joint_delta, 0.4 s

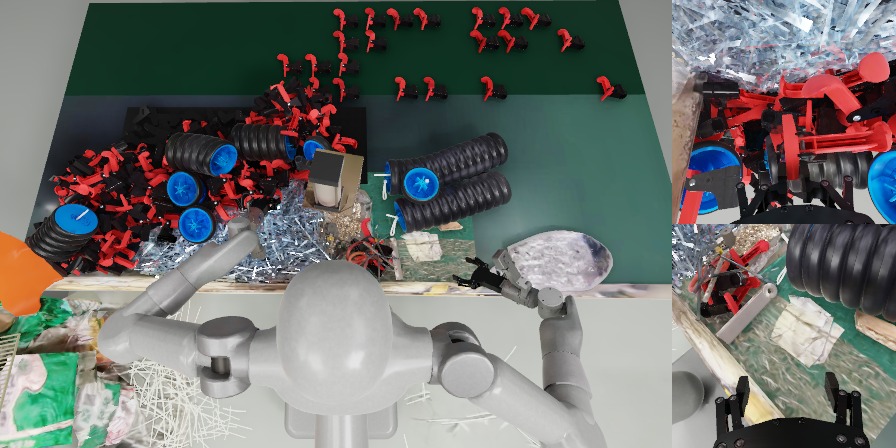R joints -57 55 28 -89 40 -9 60, 244 -386 131, 48 68 -56, 75 -65 -15, 71. L joints -25 61 49 -116 87 -26 -44, 462 239 182, 69 -10 -72, 6 99 -8, 11. Camera 31 0 1281, 30 2 -95, 1 -100 -1

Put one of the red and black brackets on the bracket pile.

L425613549525501557564489
